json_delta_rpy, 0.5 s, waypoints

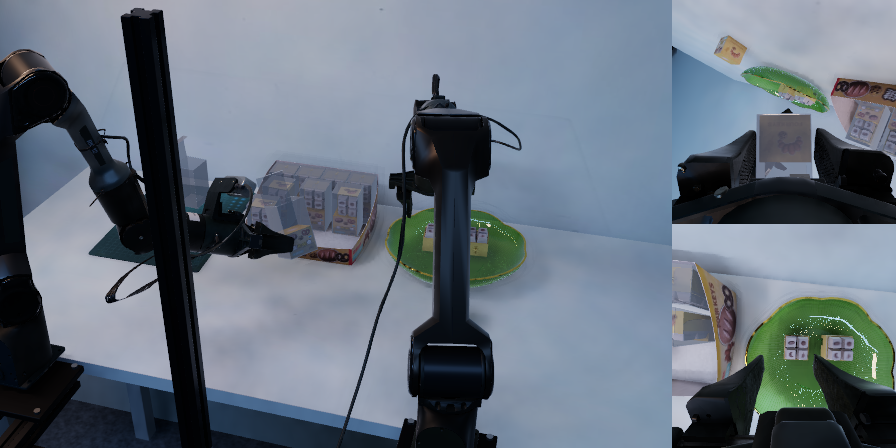R 498 -193 84, 31 4 -95, 11 -99 0, 61. L 262 7 130, 57 -74 -36, 62 67 -40, 47. Camera -732 -358 803, 82 23 -52, 26 -96 0

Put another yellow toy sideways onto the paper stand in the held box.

{"right": {"position": {"x": 13.2, "y": -11.1, "z": -4.2}, "rotation": {"roll": 0.0, "pitch": 0.0, "yaw": -2.1}, "grip": 0.62}, "left": {"position": {"x": -3.5, "y": 1.0, "z": -9.3}, "rotation": {"roll": -2.4, "pitch": 4.8, "yaw": 0.4}, "grip": 0.37}}
